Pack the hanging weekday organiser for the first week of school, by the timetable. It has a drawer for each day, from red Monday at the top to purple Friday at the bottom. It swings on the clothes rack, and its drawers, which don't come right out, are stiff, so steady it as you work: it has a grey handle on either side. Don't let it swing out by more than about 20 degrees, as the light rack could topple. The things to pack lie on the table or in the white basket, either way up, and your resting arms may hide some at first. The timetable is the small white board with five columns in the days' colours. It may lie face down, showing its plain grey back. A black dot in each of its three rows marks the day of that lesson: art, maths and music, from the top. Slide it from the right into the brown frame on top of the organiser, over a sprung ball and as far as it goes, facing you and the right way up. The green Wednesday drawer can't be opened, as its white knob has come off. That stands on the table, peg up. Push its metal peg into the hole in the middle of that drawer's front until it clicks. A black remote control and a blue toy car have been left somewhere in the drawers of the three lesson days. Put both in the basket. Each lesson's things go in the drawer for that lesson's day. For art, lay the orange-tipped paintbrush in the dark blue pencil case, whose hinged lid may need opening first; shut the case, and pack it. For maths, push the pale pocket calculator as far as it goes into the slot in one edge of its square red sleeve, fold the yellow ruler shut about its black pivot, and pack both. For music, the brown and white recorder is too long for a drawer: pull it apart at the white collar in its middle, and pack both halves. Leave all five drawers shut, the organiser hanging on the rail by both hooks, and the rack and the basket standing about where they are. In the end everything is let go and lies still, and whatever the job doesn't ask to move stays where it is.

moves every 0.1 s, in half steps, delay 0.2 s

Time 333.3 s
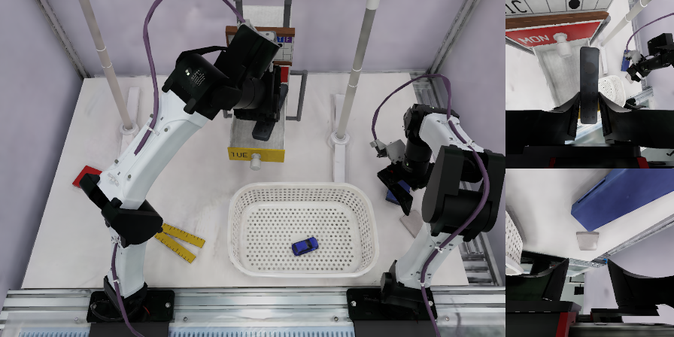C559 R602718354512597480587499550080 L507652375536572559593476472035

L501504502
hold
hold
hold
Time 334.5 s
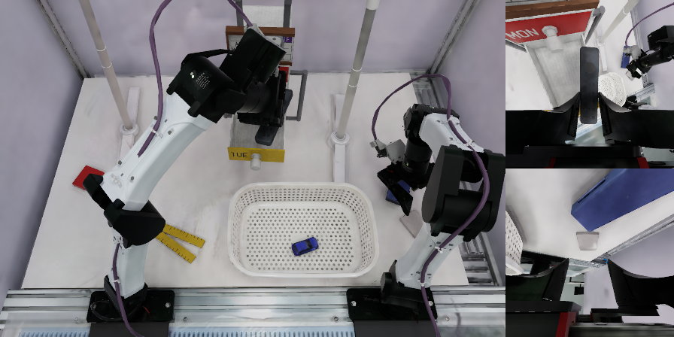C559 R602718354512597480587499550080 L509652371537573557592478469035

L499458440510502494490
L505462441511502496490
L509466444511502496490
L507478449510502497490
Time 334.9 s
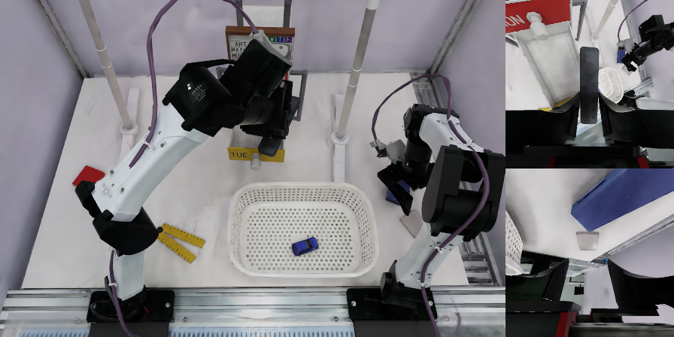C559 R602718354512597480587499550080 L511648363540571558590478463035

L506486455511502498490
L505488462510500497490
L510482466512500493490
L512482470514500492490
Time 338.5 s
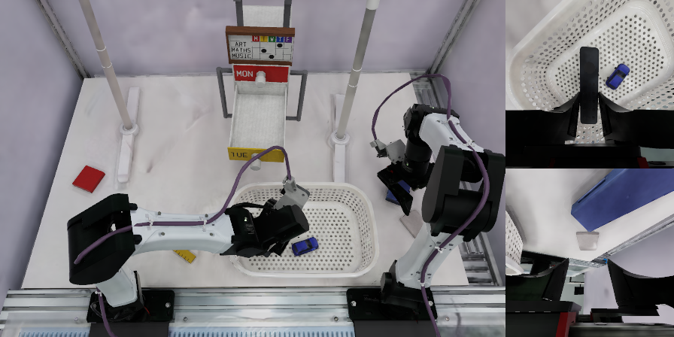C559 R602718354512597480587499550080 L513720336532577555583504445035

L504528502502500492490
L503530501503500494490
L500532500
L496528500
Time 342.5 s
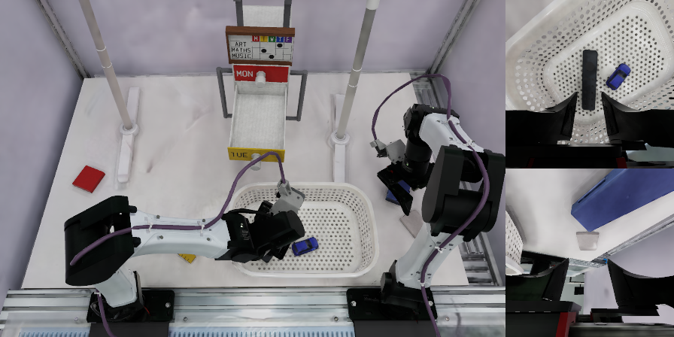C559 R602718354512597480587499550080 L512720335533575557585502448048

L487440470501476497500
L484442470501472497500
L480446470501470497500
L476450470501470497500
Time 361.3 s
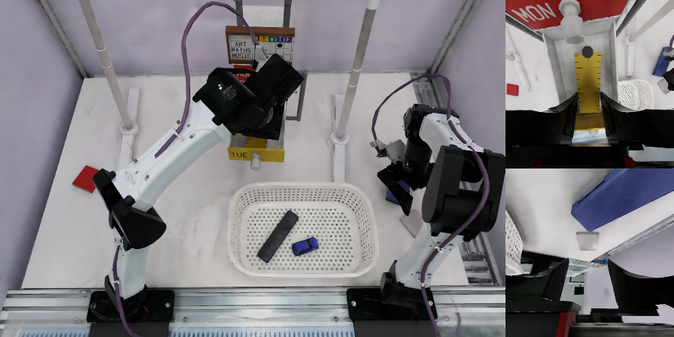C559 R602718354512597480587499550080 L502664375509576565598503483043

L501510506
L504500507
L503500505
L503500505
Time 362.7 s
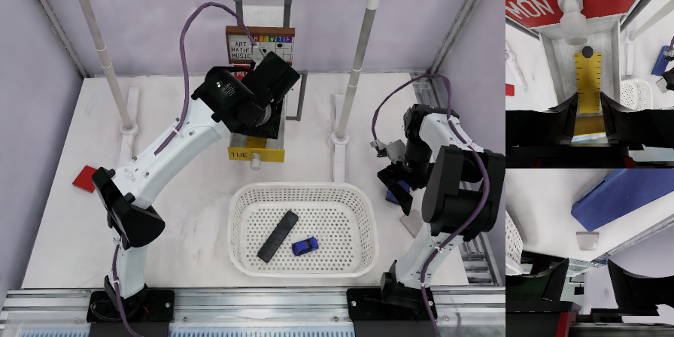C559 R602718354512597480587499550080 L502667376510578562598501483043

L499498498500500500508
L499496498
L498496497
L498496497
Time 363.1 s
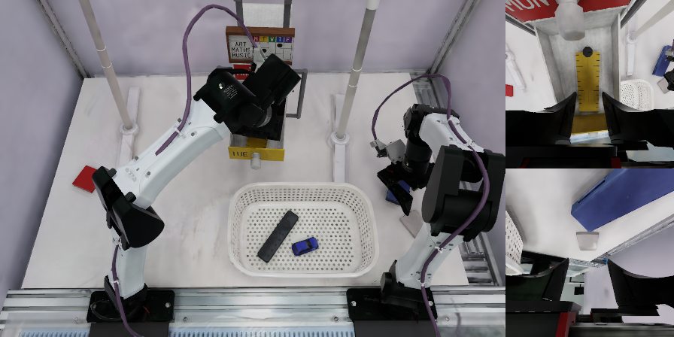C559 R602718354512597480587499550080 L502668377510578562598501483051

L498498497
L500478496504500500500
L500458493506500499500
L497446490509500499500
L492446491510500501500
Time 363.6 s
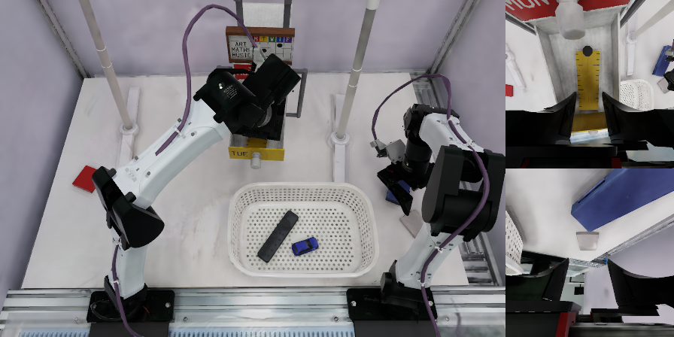C559 R602718354512597480587499550080 L502667377510577563598501483051

L487470487508500509500
L486480480508500514500
L486478480510500513500
L484468481513500511500
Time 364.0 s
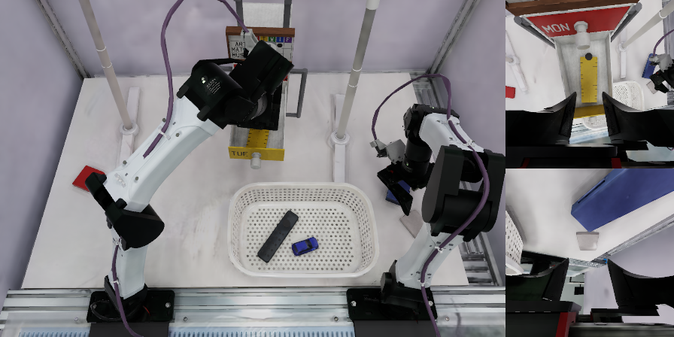C559 R602718354512597480587499550080 L501656376514573567598497483051

L482460481518500508500
L477452481522500506500
L479452480521500504500
L484460484521500504500
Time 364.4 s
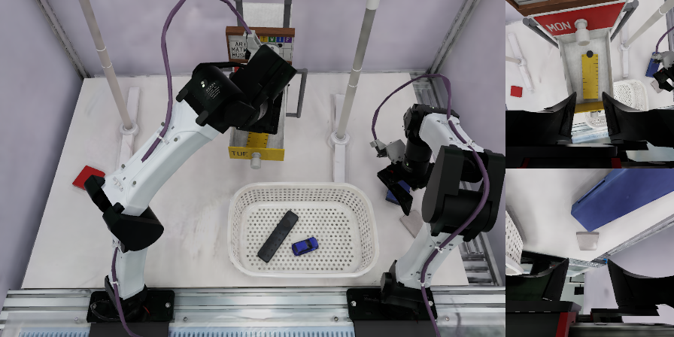C559 R602718354512597480587499550080 L500653373512570570598501482051

L473480497512500505500
L457498507504502507500
L448506514
L446504518499504503500
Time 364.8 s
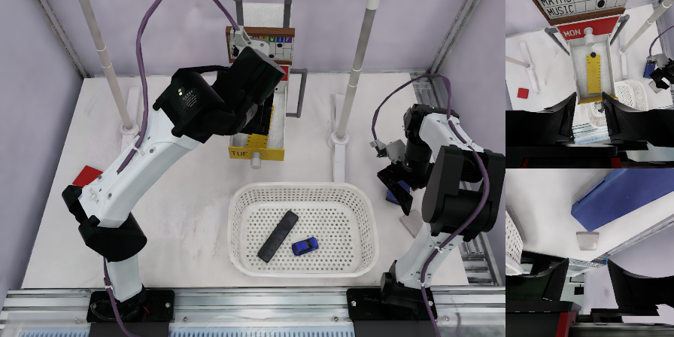C559 R602718354512597480587499550080 L495646369514565575598502480051

L452504517497504499536
L460506514496508498536
L469512514496508500526
L475518512496508500500
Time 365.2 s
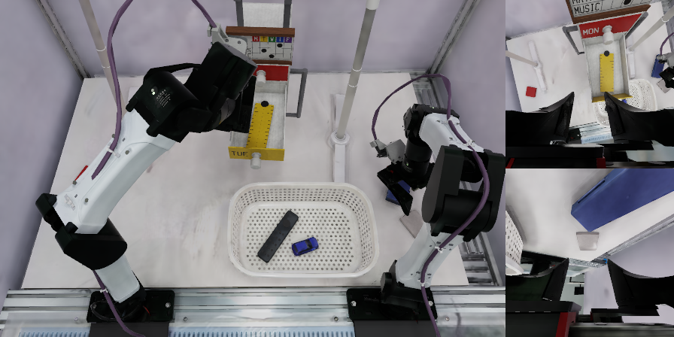C559 R602718354512597480587499550080 L485645371512565575598503481073

L482518513496508500500
L482518513496508500500
L479518512496508500500
L479518512497506499500
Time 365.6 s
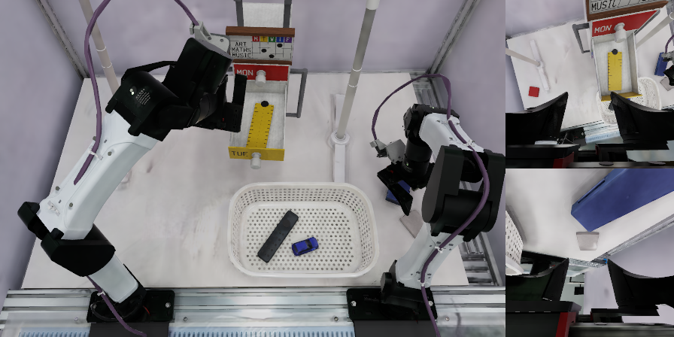C559 R602718354512597480587499550080 L478646372514566574598503480087

L478520510497506499500
L478520510497506499500
L478522513497508499500
L478524513497508499500
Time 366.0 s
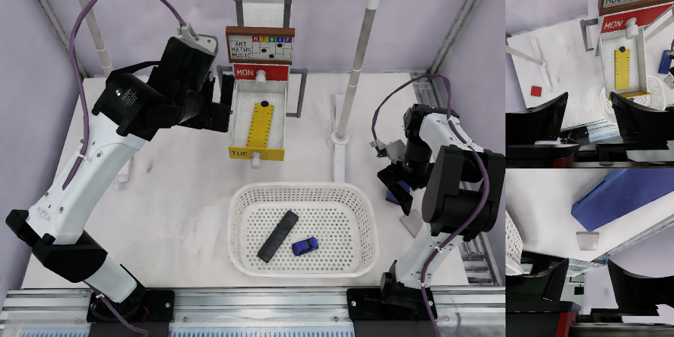C559 R602718354512597480587499550080 L473648372514567573598502479087

L473528514497508499500
L471530515497510499500
L469532514496510500500
L470532516497510499500
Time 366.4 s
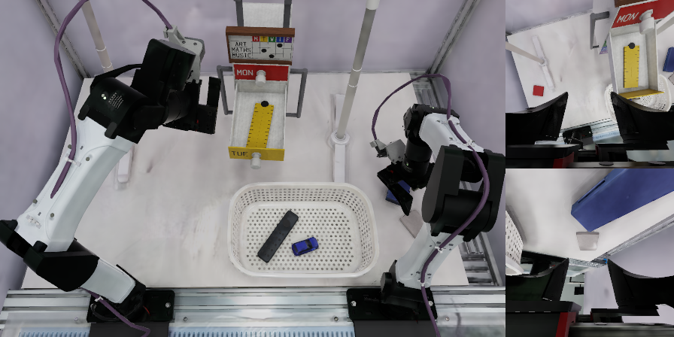C559 R602718354512597480587499550080 L466650373515568571598502478087

R498526501497500499500 L462544515496512500500
R498552504494500497500 L452556517495514499500
R498552504494500497500 L468544517497514499500
R499556498494502497500 L469544518499514498500
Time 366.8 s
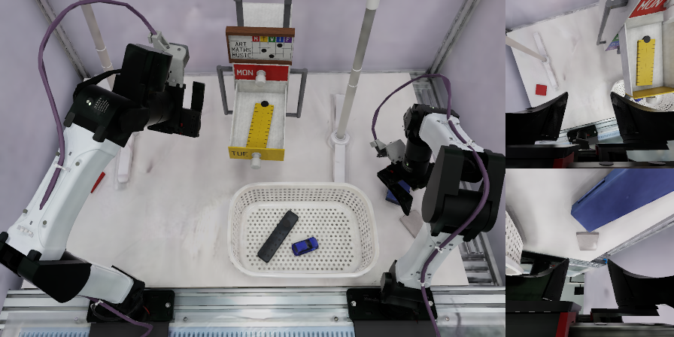C559 R602719355512597480587499550080 L458655373516570570597501477087

R499546498 L470546520499516498500
R500538500 L466552520498516497500
R500532500 L450558522497512499500
R500528500 L455558522499516498500
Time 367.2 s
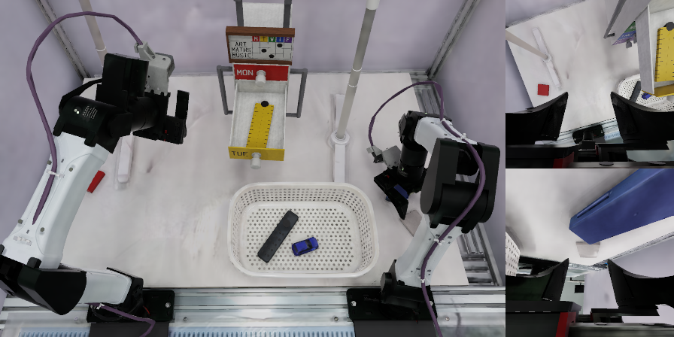C559 R601726355512597477587501549080 L449661374517572568597501475087

R501524497 L453564523499516498500
R500518496 L470548520501516497500
R500516496 L469546523501516497500
R500514496 L467548522502516496500
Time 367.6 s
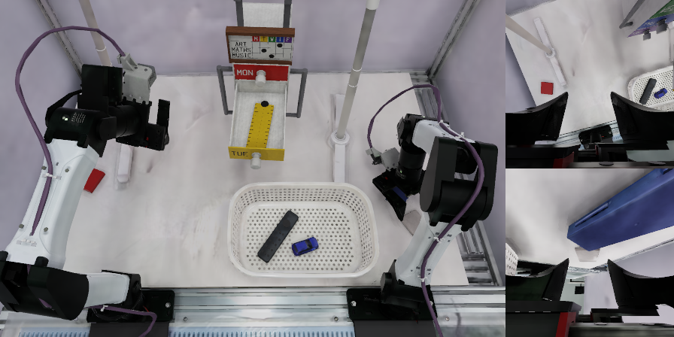C559 R601729355512597478587500549080 L439670375517574565597501474087

R500514496 L450560522501514497500
R500512493 L464552517501512497500
R500510493 L466550518501514497500
R499510491 L466554520502516496500
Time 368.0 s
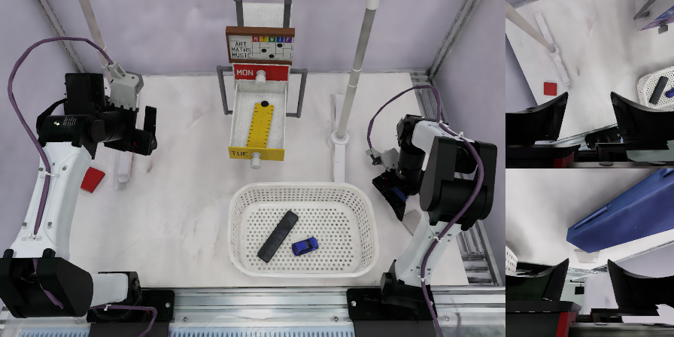C559 R601730355512597479587500549080 L430677376518574565596501472087

R500510493 L448566519500514496500
R500508493 L461560516498512497500
R502506496 L465562519498514497500
L463568520500516496500
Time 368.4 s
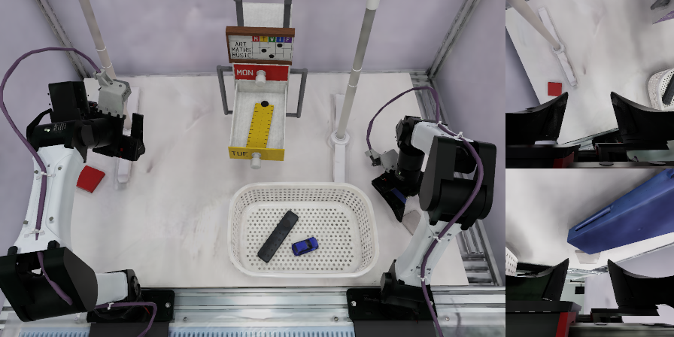C559 R601731355512597478587501549080 L421682377519573565596501471087

L450578518499514494500
L458570515496510493500
L462568515499512494500
L462566515500514493500
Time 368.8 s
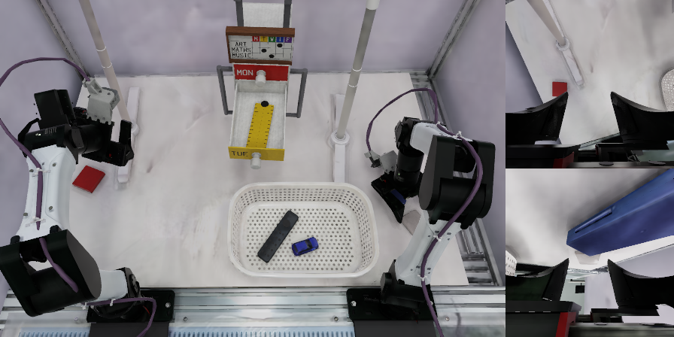C559 R601731355513597477587500549080 L413689378519574565595502470087

L452574512500514493500
L441582509499512494500
L443584510499514494500
L459570510500514493500
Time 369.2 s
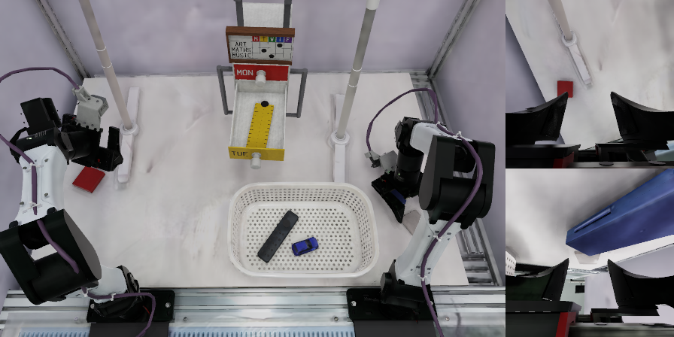C559 R601731355513597477587500549080 L404696379520573565595502469087

L461568509500514493500
L463568508502512492500
L458572504502512492500
L453576502501510490500
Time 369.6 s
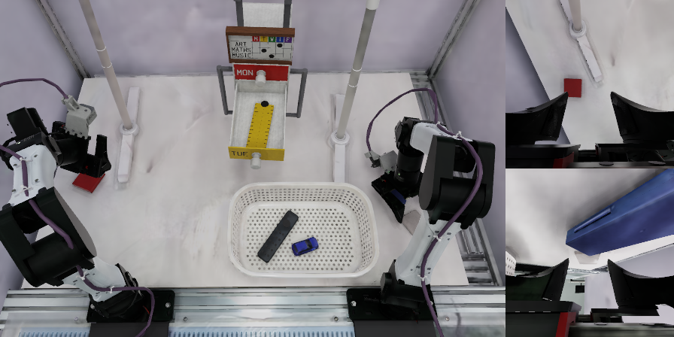C559 R601731355513597477587500549080 L394704380520574564594503467087

L454578501501510490500
L460572503501512490500
L475554505502510492500
L484544509505510492500
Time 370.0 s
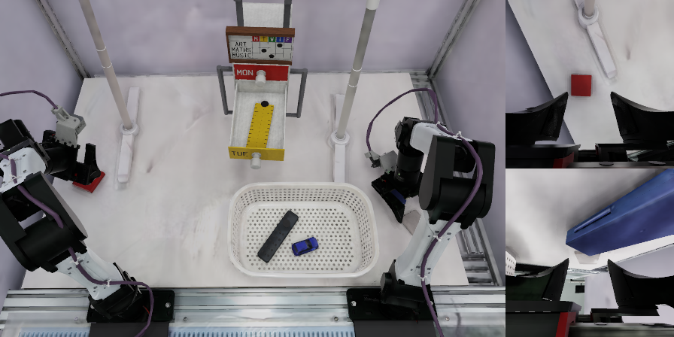C559 R601731355513597477587500549080 L384713379521574564594502467087

L490536515508510493500
L491538517508510493500
L495536512504508491500
L499534510504506491500
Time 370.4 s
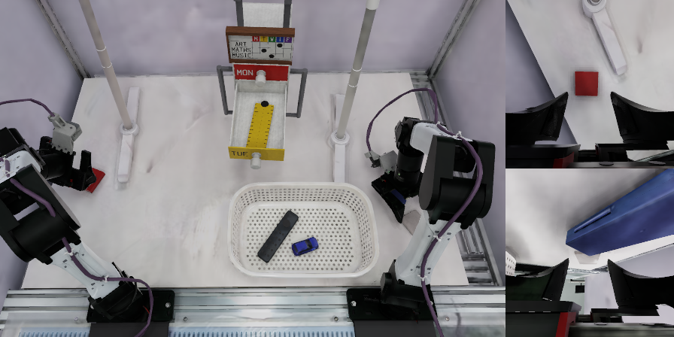C559 R601731355513597477587500549080 L380718379522574564594503465087

L503530510504506491500
L504530511504506491500
L505536509501506490500
L506538506500504488500
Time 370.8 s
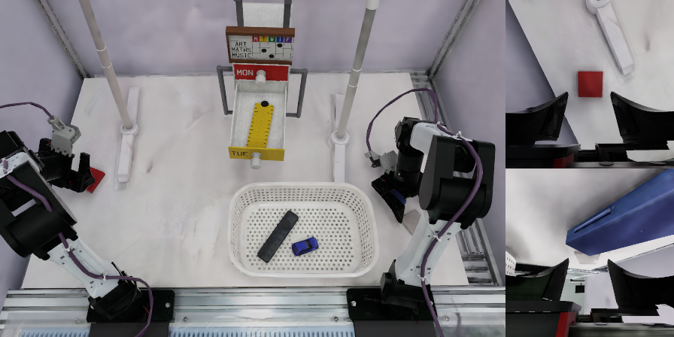C559 R601731355513597477587500549080 L378721380522573564593504464087

L506538506500504488500
L508532505500504488500
L509528504500504488500
L513524502500504488500
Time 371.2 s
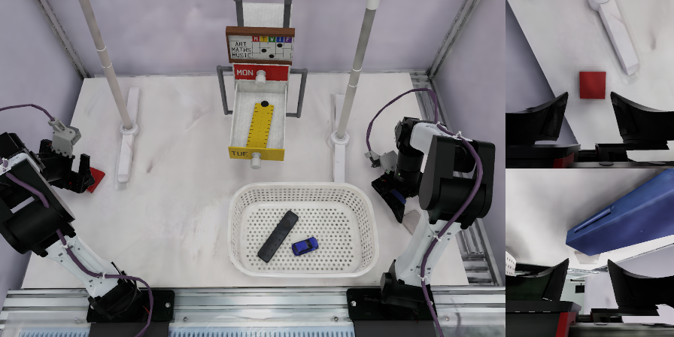C559 R601731355513597477587500549080 L376724380522573564593504464087

L513520502502504487500
L513520502502504487500
L514520501500504488500
L514520501500504488500
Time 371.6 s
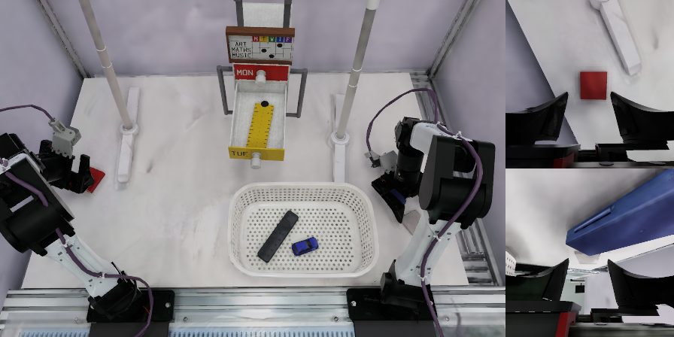C559 R601731355513597477587500549080 L376725381522573565593504464087

L512512500499504491500
L508504502
L503500501
L500498500
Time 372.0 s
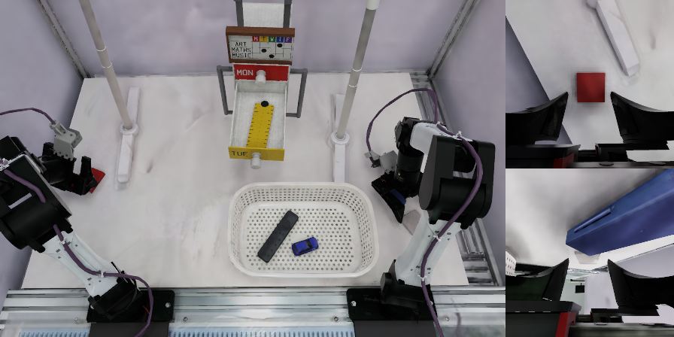C559 R601731355513597477587500549080 L377727381526572564593500462087

hold
hold
R503506494498498501500 L501508502
R506512487 L502514503
R509516483 L505520504
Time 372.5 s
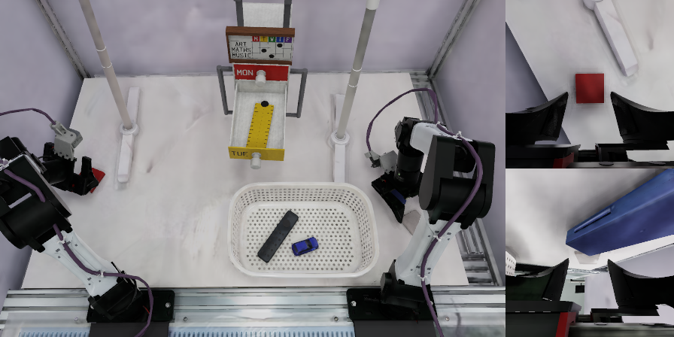C559 R601731354513597477587500549080 L378727381527571564592499462087

R508514490 L503516505
R510514501 L503516505
R511514507 L506520503
R510518508 L509524504497500502500
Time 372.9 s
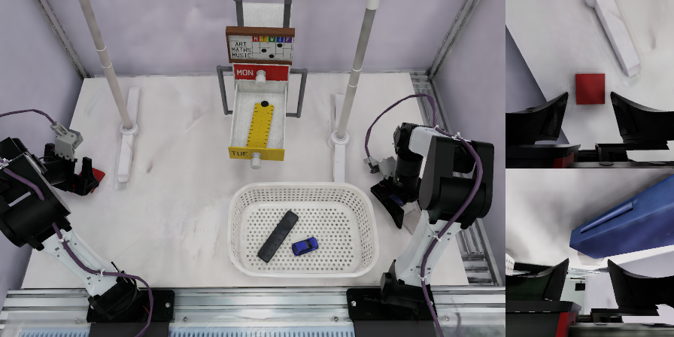C559 R601733351513596475587502549080 L378729381528571564592499462087

R510520506 L510528501
R509518507 L511526498
R509514507 L511522498
R509510507 L511518496
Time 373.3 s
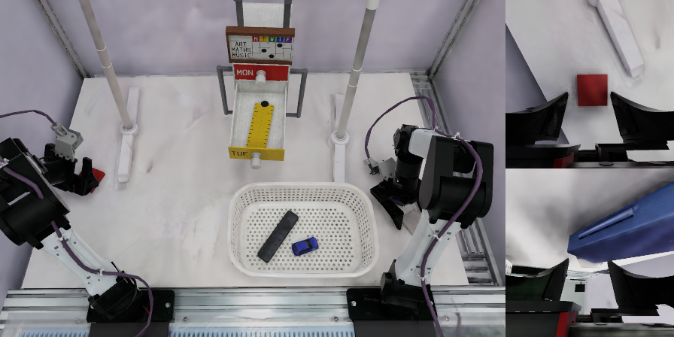C559 R601735351513596476587501549080 L377730382527571565592500462087

R509510507 L511518496
R509510507 L513518495
R509510507 L513518495
R509510507 L512516493
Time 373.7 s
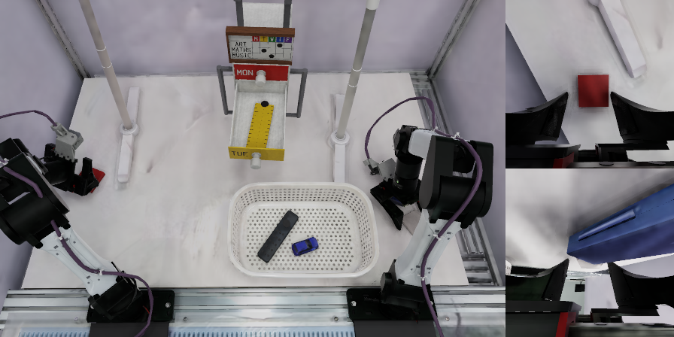C559 R601735351513596476587501549080 L377731382527571565592500461087

R506508506 L506512494
R502508503 L498506497
R498508504 L496502498
R498506504
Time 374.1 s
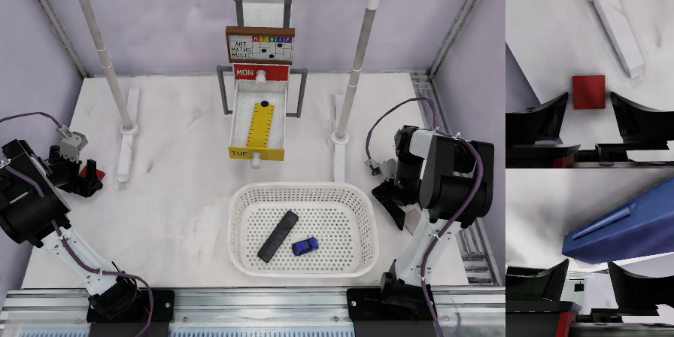C559 R603735351514596476587500550080 L379733382527572564592499461087

R497506502
R497506502
R498506504
R498506504
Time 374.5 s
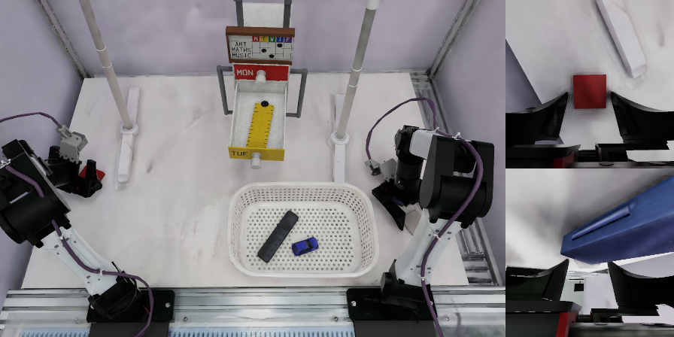C559 R603736351515596476586500550080 L378733382526573564592500462087

R498506504
R498506504
R498506504
R497506502501500502460 L500500500502500499460
R498506504501500502460 L500500500502500499460
R496506505501500502460 L502500499500500500460
R494506506502500503460 L503500501500500500460
R494506506502500503460 L502500499500500500460
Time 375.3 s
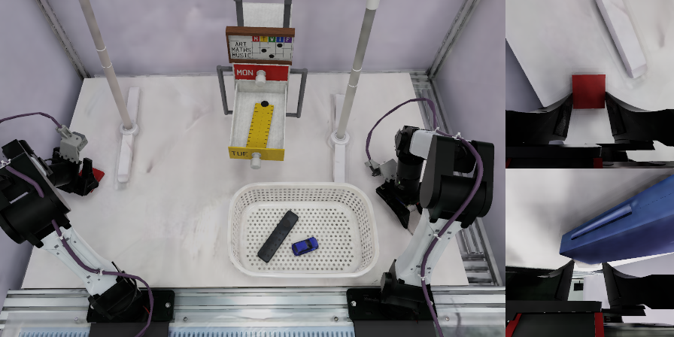C559 R603736351515596475586500551056 L378733382526572564592500462063

R494506506502500503460 L500500500500500500460
R494506506
R494506506
R494506506
R494506506
R494506506
R494506506
R494506506
R494506506
R494506506
R494506506
R494506506
R494506506
R494506506
R494482510504502502490 L498478501501500502490
R495458512505502501490 L497456502504500502490
R490436515506504503490 L498438501
R485414518508506505490 L501422502
R476392519509512507490 L504406502506500506490
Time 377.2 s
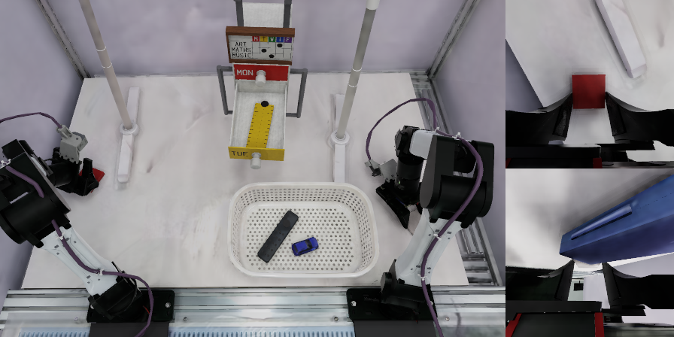C559 R603735351515596475586500551056 L379733381527573563592499462063

R468378509509520507490 L506398506507500508490
R452374501507530512490 L516400500507500508490
R436376494505540516490 L527408495507502508490
R440396489502538515490 L524426497506502506490
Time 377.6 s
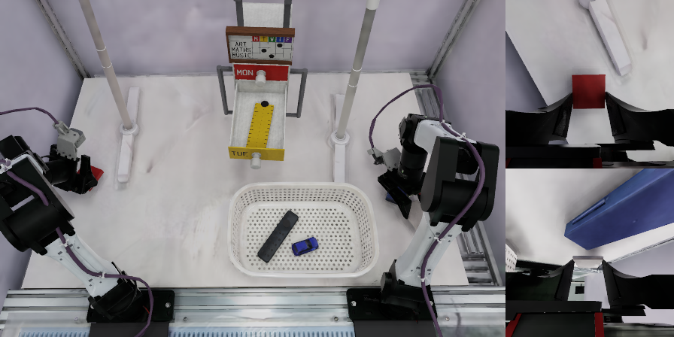C559 R602727355511597479588501547056 L381725379527573563593498462063

R431400485500542516490 L536434490504502507490
R421398484501544518490 L547442482504500507490
R431408485502536515490 L542454480
R427408490504538514490 L551448477504500507490
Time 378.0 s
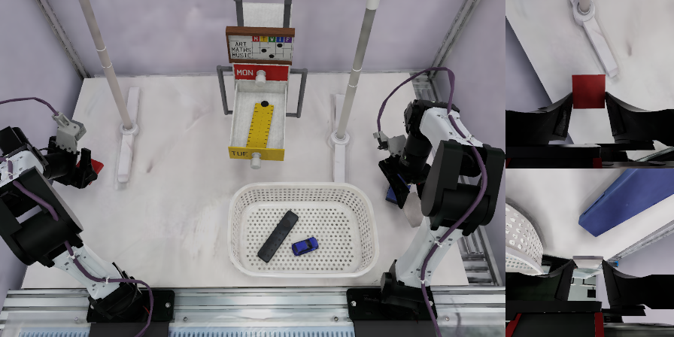C559 R597718356502598479594505535056 L384716379526572564592502461063

R422410490504540514490 L551446477504500507490
R429418491503536512490 L550456478503500505490
R427422494504536514490 L556452474503500505490
R427424494502536515490 L558450473504500507490
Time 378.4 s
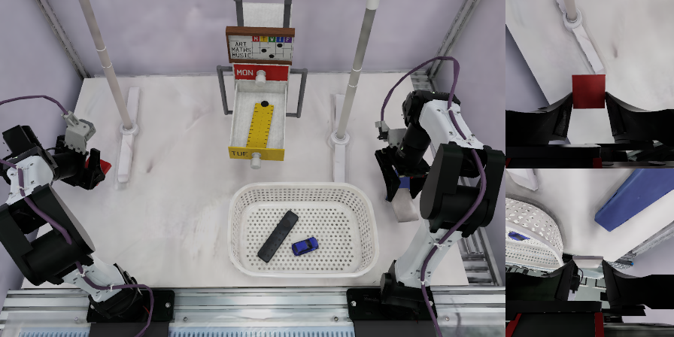C559 R589712357492598480597512520056 L392711376525572565591504460063

R430428495503534512490 L559456470503500505490
R430432499503532512490 L565454469504500507490
R430436499503530512490 L566456466506498506490
R431436501503530512490 L568462465503498505490
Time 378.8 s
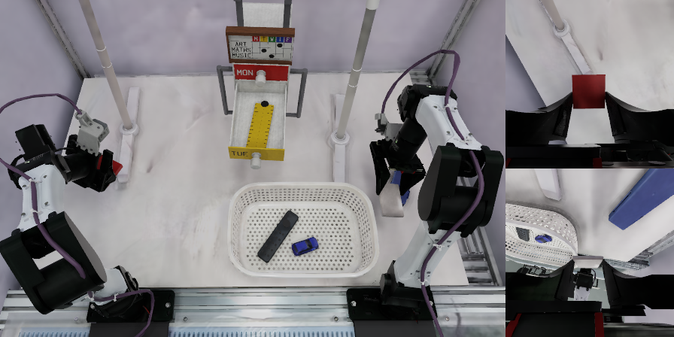C559 R580707358484597482598517505056 L404704371525571566590508457063

R433440505501530513490 L571462463505498504490
R433442505500530512490 L571464463505498504490
R434444506498528513490 L571470463505496504490
R434448506498528513490 L573472462505496504490
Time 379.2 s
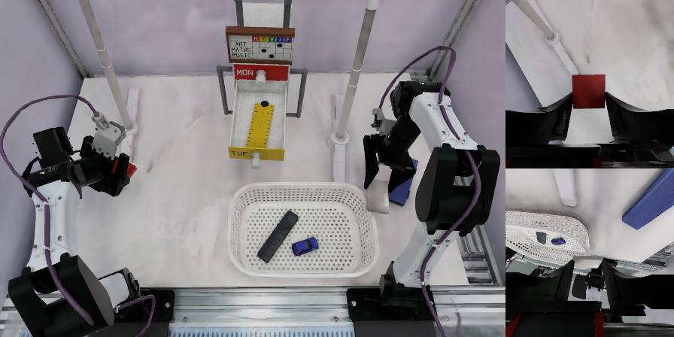C559 R573705360478596484597522494056 L416698366526569567588511455063

R435452508496526514490 L569474464505496504490
R438456509494526513490 L566476466505494504490
R438458513494526513490 L564478467505494504490
R436460514494526513490 L564478467505492504490
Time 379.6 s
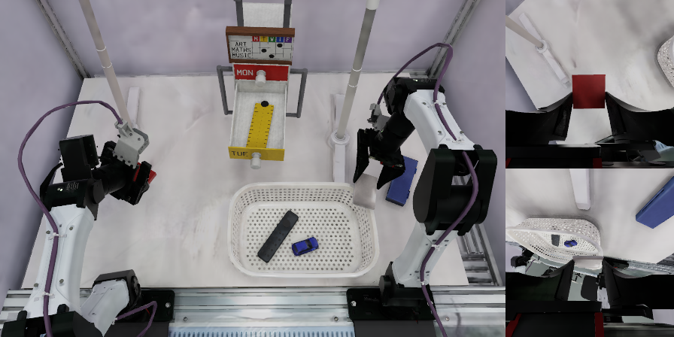C559 R566703362473595486596525485056 L428695361528568568586514451063

R442462511494524513490 L554480473505490504490
R441462514496522514490 L553480476506490503490
R439462519496524514490 L552482478508488502490
R446462518498520513490 L542482485508488502490
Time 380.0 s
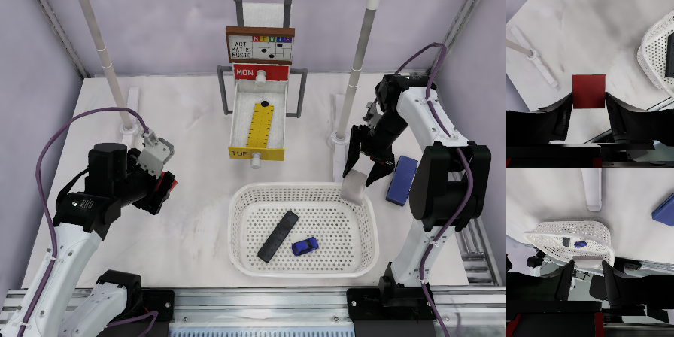C559 R560702364467593486592529475056 L443692354531567567583516446063

R445462516498520513490 L545480485511488503490
R445462514498518513490 L547476489511488503490
R452462510500516512490 L536476495513488502490
R453462507499514510490 L545472494513490502490
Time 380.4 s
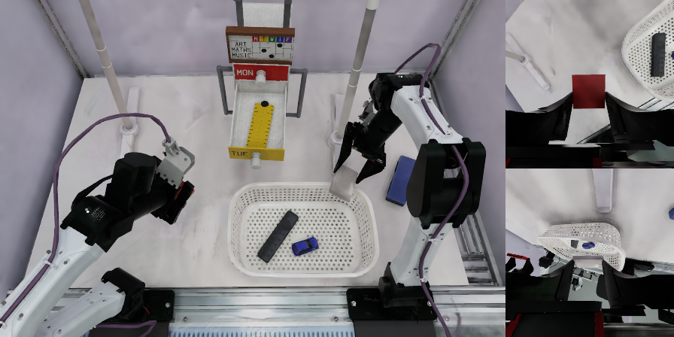C559 R554702367463592486589531467056 L454692348533567566580518443063

R454462504499514510490 L548466499516488500490
R462464502499512510490 L541462503515488498490
R463466496501510509490 L555456502518490494490
R464468491500508507490 L560446507519488493490
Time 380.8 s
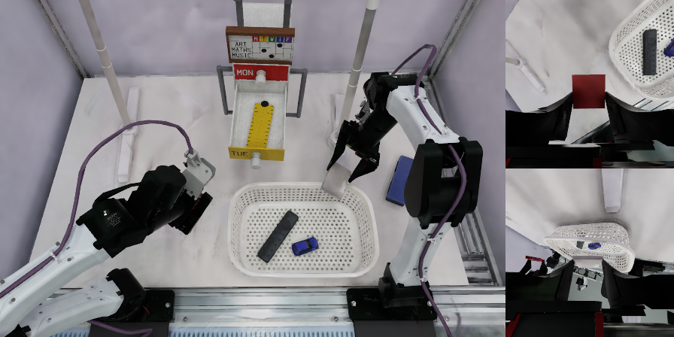C559 R550701368460591487587533463056 L463694343532569565577521439063

R467468487500506507490 L552446509519488493490
R468468482499504505490 L567448507518492492490
R471468478499504505490 L568450509520490491490
R475468478499504505490 L555450514519490489490
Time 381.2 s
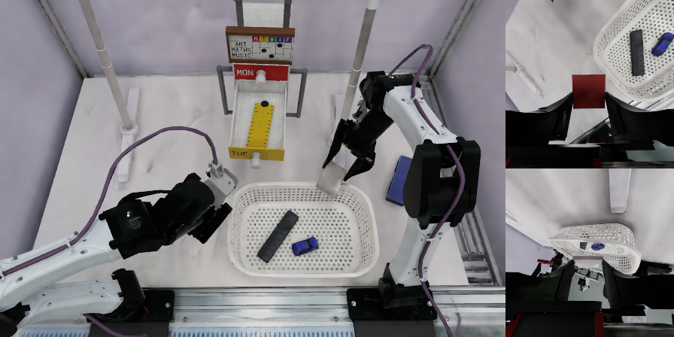C559 R548701369459590488586534461056 L472694340532569565574524437063

R475468478499506505490 L571452509519494489490
R476464479501506506490 L575452514518492487490
R477462481501504506490 L568450518518490487490
R477458481501504506490 L581454515518494487490
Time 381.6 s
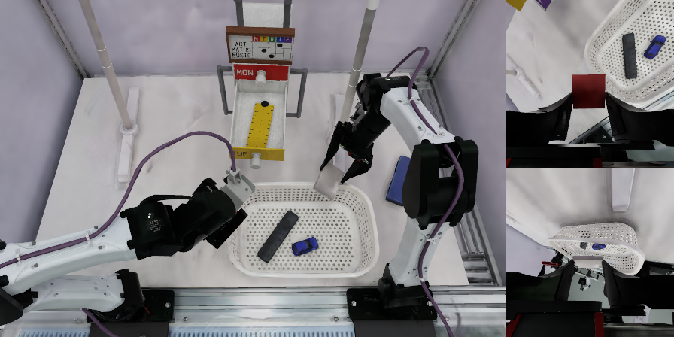C559 R546702368459590487585534460056 L479694338531569566572528437063

R478456483504504507490 L582456517518492487490
R480456482504504507490 L570454517517492485490
R481456483503504505490 L584460516517494485490
R483456482503504505490 L585462517517492485490
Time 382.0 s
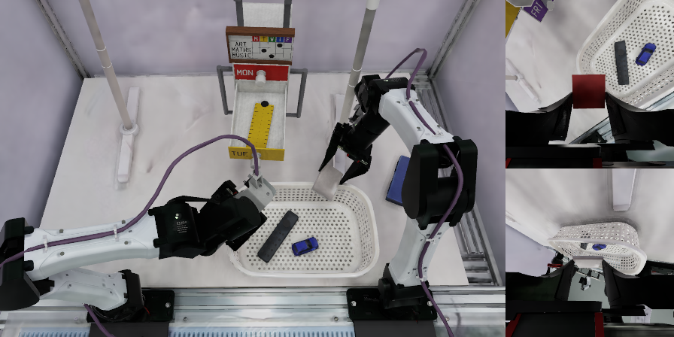C559 R546703367458590487585533460056 L490695337531568567571531436063

R484458484503502505490 L575458521517492485490
R489468486 L586464519517494485490
R495484491 L587464521515494486490
R499496498 L575460521515492486490
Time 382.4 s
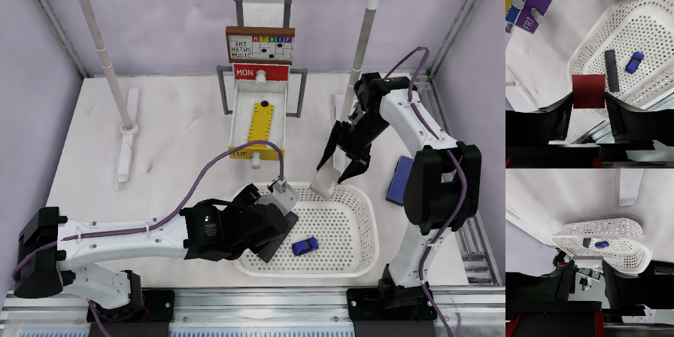C559 R544700366457590489584536460056 L499696336531567567569532436063

L584464520515494486490
R500502504 L577466520515492486490
R501502506 L570464521515492486490
R501502506 L569466519515492486490
